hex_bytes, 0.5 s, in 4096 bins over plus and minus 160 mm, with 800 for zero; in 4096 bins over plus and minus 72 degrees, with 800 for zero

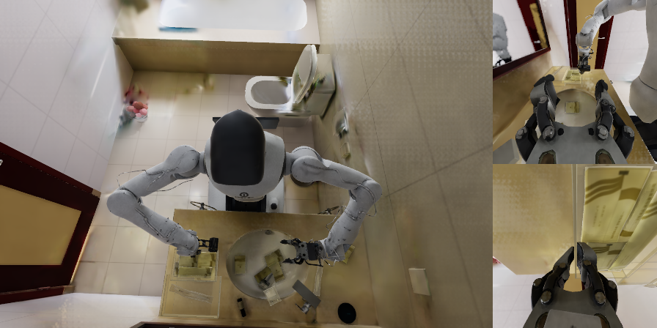R -263 1336 77, 0 100 -5, -2 -5 -100, 4. L 165 1135 55, -99 -14 -6, -6 3 100, 71. Camera 1372, 0 92 39, 100 0 0

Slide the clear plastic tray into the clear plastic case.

7FBAD382E8107FD809FFF80080080080080080066B
